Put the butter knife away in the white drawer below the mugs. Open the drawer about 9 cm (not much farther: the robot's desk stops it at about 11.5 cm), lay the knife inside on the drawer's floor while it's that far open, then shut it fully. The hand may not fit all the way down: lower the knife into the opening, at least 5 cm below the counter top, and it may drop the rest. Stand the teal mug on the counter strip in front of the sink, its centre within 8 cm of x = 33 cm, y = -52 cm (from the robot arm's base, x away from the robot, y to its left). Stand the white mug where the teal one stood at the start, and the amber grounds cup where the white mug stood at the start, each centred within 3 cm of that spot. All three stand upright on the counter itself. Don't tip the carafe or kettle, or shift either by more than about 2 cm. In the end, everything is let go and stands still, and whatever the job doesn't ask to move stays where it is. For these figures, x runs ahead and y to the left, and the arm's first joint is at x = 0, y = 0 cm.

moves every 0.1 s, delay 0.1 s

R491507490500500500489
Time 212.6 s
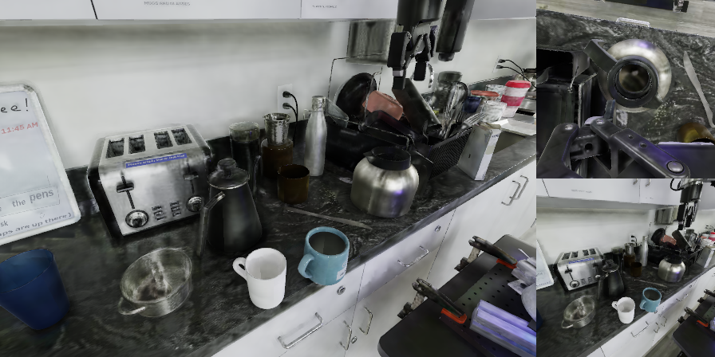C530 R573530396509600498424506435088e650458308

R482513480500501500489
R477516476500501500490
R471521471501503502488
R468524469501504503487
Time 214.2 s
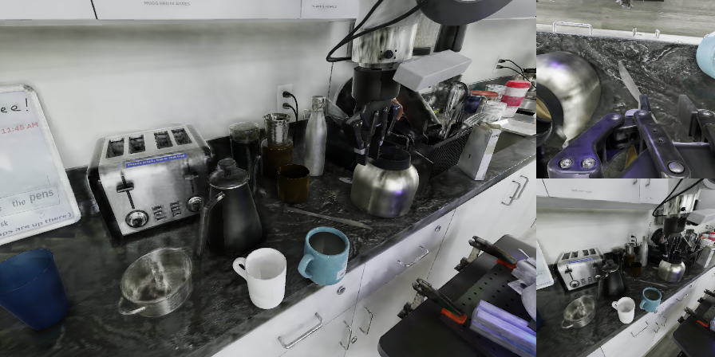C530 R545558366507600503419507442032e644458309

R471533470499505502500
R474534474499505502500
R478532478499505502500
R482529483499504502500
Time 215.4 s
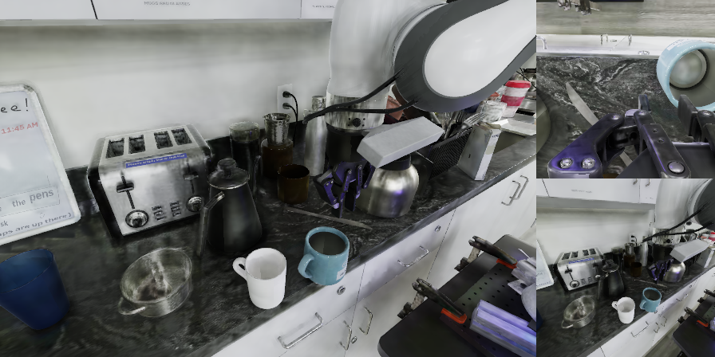C530 R533578353504600501415504447032e633457317

R497510499
R497507500
R498505501503501500500
R498503502503501500500
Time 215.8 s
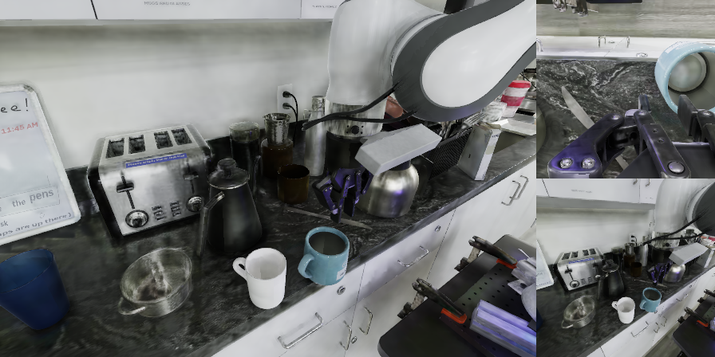C530 R533580352504600500415504447032e631457318

R498502502503501500500
R498501502
R498501502
R498501501
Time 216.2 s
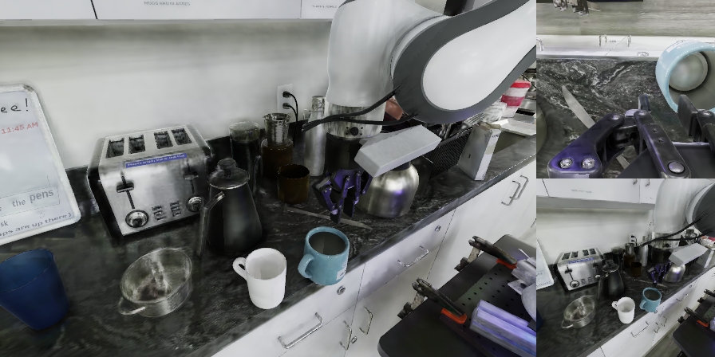C530 R533580352504600501415504447032e631457319

hold
hold
hold
hold
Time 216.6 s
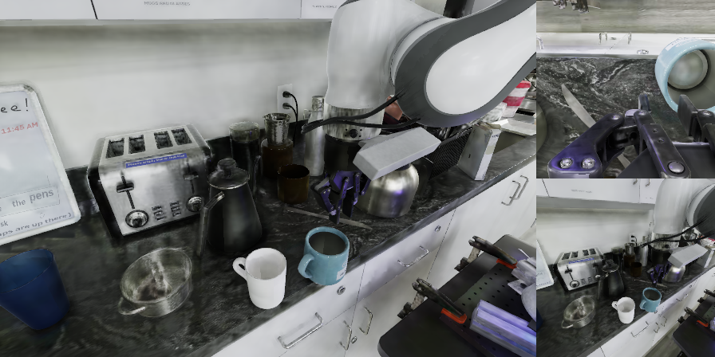C530 R532581352504600503415505448032e631457319

hold
R502508493
R503516485
R503523486
R503526489
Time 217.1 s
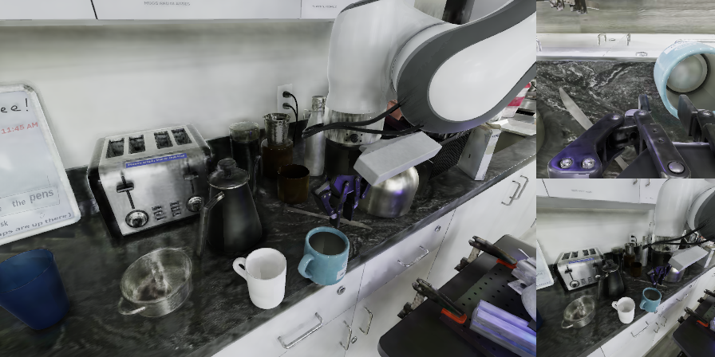C530 R533583351504600503415505448032e630457319

R502527494
R501526498
R500523499
R499516499
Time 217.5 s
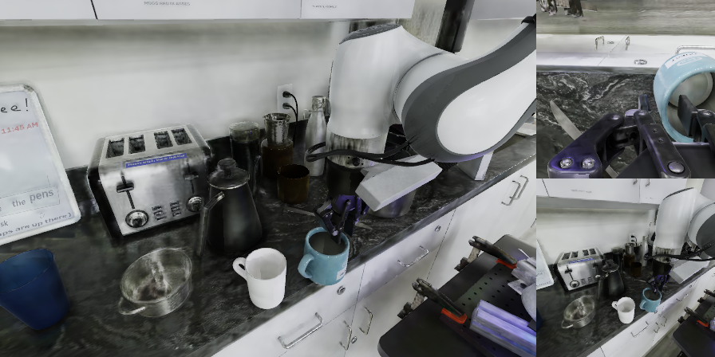C530 R533590349504600503415505448032e627457322

R500513500
R500510501
R500510502
R501510502
